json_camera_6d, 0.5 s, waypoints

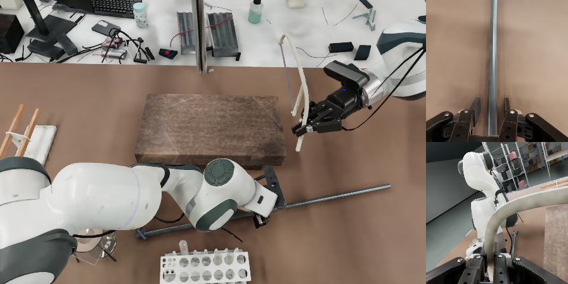R 221 -31 791, -85 52 -9, -39 -51 77, 12. L 159 213 966, 43 42 80, 21 81 -54, 36. Camera 932, 2 -55 -83
{"right": {"position": [0.221, -0.031, 0.791], "rotation": [-0.351, -0.689, -0.634, -0.388, -0.510, 0.768], "gripper": 0.012}, "left": {"position": [0.159, 0.213, 0.966], "rotation": [0.881, -0.396, -0.260, 0.206, 0.815, -0.542], "gripper": 0.036}}

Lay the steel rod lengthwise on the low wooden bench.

{"right": {"position": [0.221, -0.031, 0.791], "rotation": [-0.350, -0.690, -0.634, -0.387, -0.509, 0.769], "gripper": 0.000}, "left": {"position": [0.160, 0.212, 0.966], "rotation": [0.880, -0.397, -0.262, 0.206, 0.815, -0.541], "gripper": 0.000}}
